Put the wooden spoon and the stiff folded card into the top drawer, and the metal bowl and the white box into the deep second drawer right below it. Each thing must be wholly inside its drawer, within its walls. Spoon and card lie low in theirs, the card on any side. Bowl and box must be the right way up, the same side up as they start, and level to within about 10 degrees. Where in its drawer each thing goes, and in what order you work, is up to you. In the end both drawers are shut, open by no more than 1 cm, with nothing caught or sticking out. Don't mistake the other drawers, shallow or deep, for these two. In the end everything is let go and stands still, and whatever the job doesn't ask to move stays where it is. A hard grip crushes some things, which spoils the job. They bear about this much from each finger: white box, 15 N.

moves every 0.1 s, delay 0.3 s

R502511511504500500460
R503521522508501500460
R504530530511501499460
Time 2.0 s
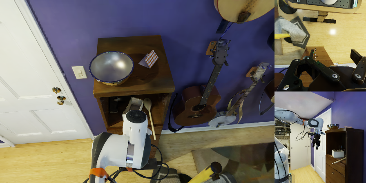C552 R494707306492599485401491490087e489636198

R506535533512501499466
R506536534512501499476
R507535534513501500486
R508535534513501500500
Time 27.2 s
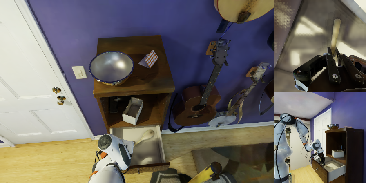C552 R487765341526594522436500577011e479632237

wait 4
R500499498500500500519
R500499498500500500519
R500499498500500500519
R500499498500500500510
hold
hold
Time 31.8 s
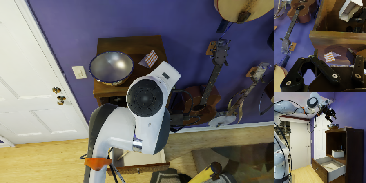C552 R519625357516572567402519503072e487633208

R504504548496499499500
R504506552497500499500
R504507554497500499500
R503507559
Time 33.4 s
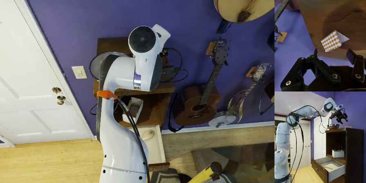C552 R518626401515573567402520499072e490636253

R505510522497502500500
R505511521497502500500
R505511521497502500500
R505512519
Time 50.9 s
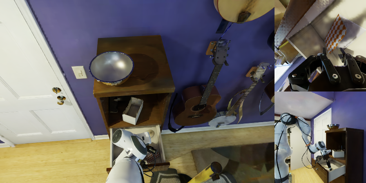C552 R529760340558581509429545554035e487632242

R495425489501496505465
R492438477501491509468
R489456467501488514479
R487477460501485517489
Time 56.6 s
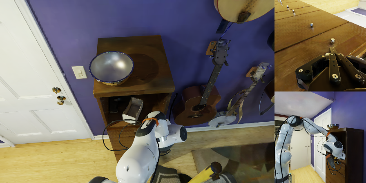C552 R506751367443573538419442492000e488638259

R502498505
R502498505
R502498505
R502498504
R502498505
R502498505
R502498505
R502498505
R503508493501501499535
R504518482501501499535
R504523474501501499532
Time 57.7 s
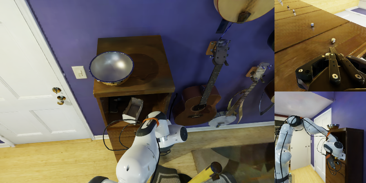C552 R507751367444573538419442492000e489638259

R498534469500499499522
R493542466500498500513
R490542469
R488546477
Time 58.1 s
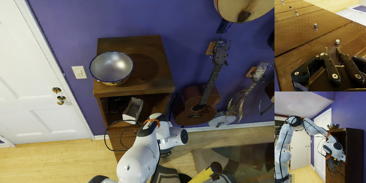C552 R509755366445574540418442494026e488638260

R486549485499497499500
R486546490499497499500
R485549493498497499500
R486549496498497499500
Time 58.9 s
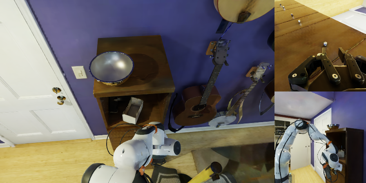C552 R504779361445574539419442495035e484646273

R487521509500497500500
R493512501500497500500
R498502497
R498496497
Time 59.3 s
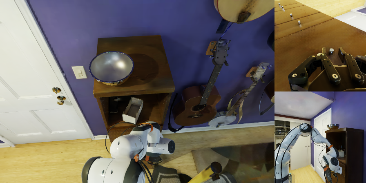C552 R499790366445574538419442495035e481653282

R498494497502498500464
R498494497502498500465
R498494497502498501468
R499495497501499500478
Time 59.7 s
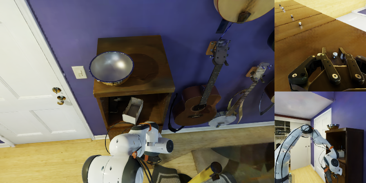C552 R498793367445575537418443495033e480655284

R503498498500500499488
R503498498500500499488
R503498498500500499488
R503498498
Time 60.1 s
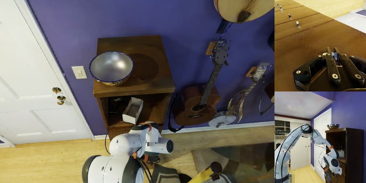C552 R497792366444574537419442493012e480655284

R503498498
R503498498
R503498498
R504498483499499499490
R506498468
R506498459498498499490
R507498448497497499490
R508498441496497499490
R507498444496498499490
R508498442496498500490
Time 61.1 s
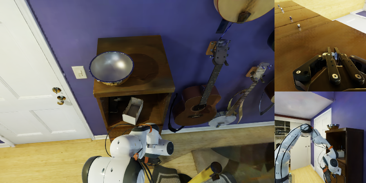C552 R497792362444574536419442493012e481653282

R508498441496498500490
R507497446496498500490
R508497445496498500490
R508497443496498500490
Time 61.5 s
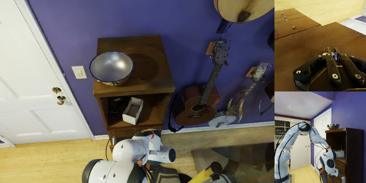C552 R499793349443576533419442492012e483649277

R507497448497499500490
R508497446497499500490
R508497444497499500490
R507497449497499500490
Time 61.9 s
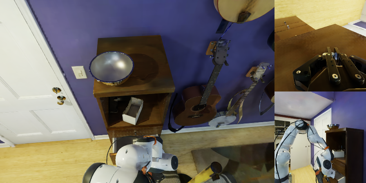C552 R500793336443577529419442492012e486645272

R507497450497499500490
R507497454
R507497458497500500490
R506497464
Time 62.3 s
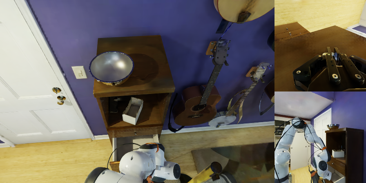C552 R501793321443578525419443492012e488641266

R505497473
R505497478
R505497481
R505497482
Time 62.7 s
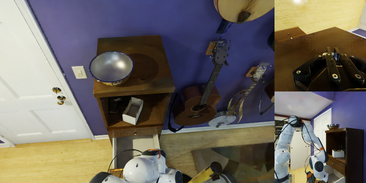C552 R502793312443579523418443492012e491639261

R505497482
R505497483
R505497483
R505497483
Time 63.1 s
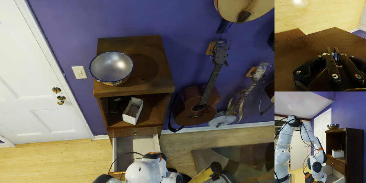C552 R502793308443579522418443492012e492638259

R504497486
R504497489
R504497492
R504497494
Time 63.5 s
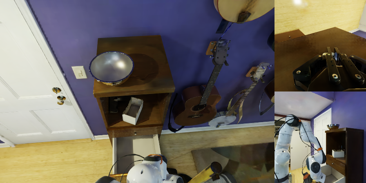C552 R502793305443579522418443492012e493637257

R504497495
R504497496
R503497498
R503497501
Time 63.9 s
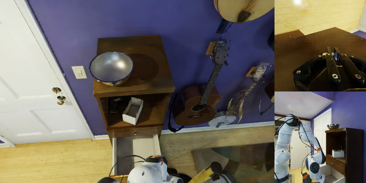C552 R502793304443579522418443492012e493637256

R503497502
R503497503
R503497503
R503497503
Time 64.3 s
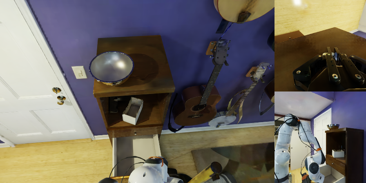C552 R503793302443579522418443493012e494637256

R503497503
R503497503
R503497503
R502497501500501500523
R502498498500501500523
R505487498500501500522
R501476498500500502513
R498466499
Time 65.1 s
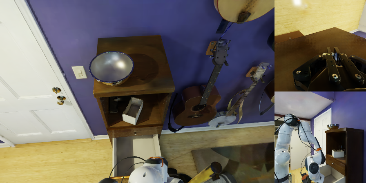C552 R503793302443579522418443493017e494636255

R494460501500501504500
R495446501501501504500
R497434501501502504500
R496426511502500498500
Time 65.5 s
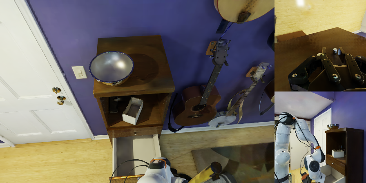C552 R510786301445581521417445492035e498634242

R492423520502498493500
R484433528501494487500
R480446530498491483500
R479459530496490481500
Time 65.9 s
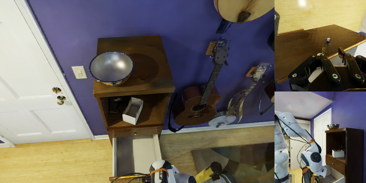C552 R515771303448582522415448491035e502633219

R481468530494489479500
R484471530493489478500
R485471530493489478500
R485468529494488479500
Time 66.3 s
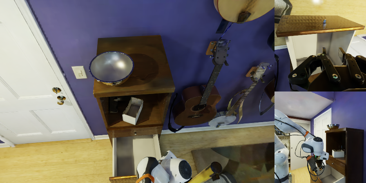C552 R514751313463590523408467482035e498635202

R484465527495487479500
R481459523495485481515
R479455519496484482515
R475448513497482485512
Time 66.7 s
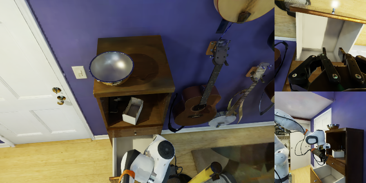C552 R513738325484596522405491471035e494635202

R473444509498480487500
R469441505498478489500
R466440503499475490500
R465440502499474491500
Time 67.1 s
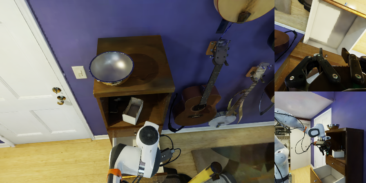C552 R510721333500597526411511456050e491635201

R464441502499474491500
R464441502499474491500
R463442504498473491500
R462443505498473491500
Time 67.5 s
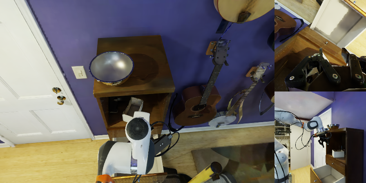C552 R506698336505594534424525440050e491637195

R462443507498473491500
R462443508498473490500
R461443509498473490500
R461444510498473490500
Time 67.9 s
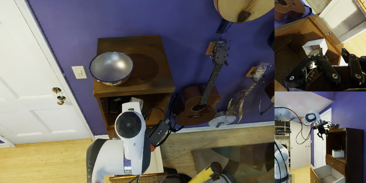C552 R500672338505590544445539426050e494639192

R460444512498473489500
R459445516498473489500
R458446520498473489500
R456449530497474490500
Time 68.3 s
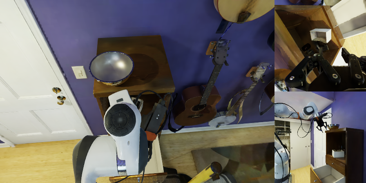C552 R495652338503586551465549420050e496639193

R454451538496475490500
R457470543494481493500
R459487543493486496500
R461502540491489498500
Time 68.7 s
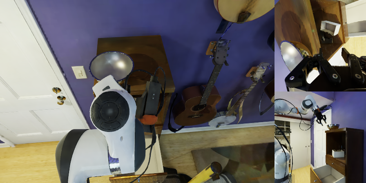C552 R490630341500581558489558419050e498637198

R462510533491491499500
R462512527491491500500
R463513522491492500500
R463514519491492501500
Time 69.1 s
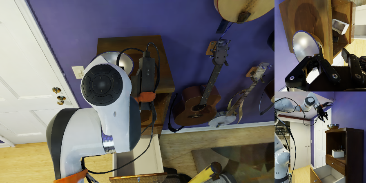C552 R487619350500580560500560420050e496633209

R463515518491492501500
R463517518491492501500
R463517518491493501500
R464519516491493501500
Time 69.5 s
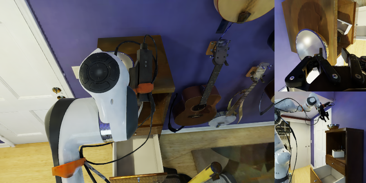C552 R486617354500580561502561420050e495632214

R464520513491493502500
R465521511491493502500
R466522509491493502500
R466522509491493502500
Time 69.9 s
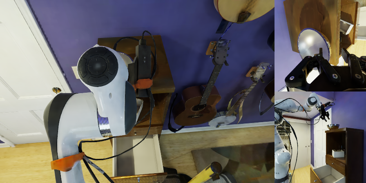C552 R485616356500579561503561421050e494632217

R465522509491493502500
R471519510492495501500
R481515509494497500500
R491509507497499500500
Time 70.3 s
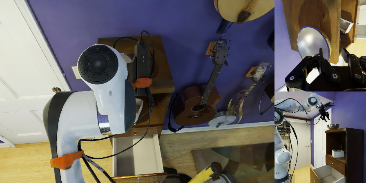C552 R483617356498581559504559419050e493632218

R498503503
R502499498
R503498496
R502499496
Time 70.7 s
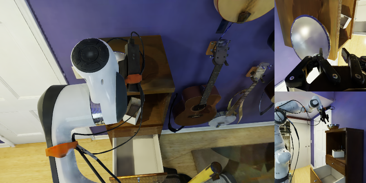C552 R476622359495584554507554416050e492631223

R501501496
R501502497
R501502497
R500503497
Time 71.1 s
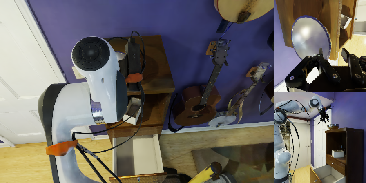C552 R477621359495584554507554416050e492631224

R500503498
R500503498
hold
hold
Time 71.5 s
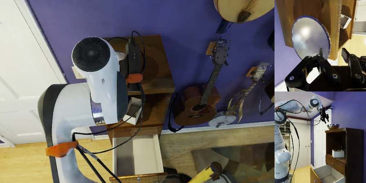C552 R477621359495584554507554416050e492631223

hold
R499499502
R499499502
R499499502
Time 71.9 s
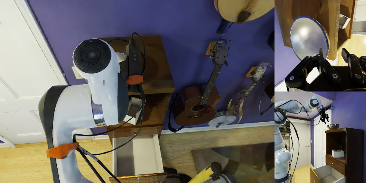C552 R477622358495584554507554416050e492631222

R496508512500500499500
R493518522498500499500
R493529528
R494536533
R497528526
R500516516
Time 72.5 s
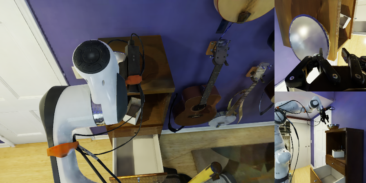C552 R476624360495585553507553416050e492631223

R503505508
R503498504
R503498503501501501460
R503498503501501501460
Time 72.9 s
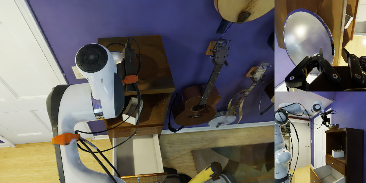C552 R474633367496585552508552415050e491631226

R503498502500501501460
R502499501500501501463
R500499501500500501473
R499499501500500500483
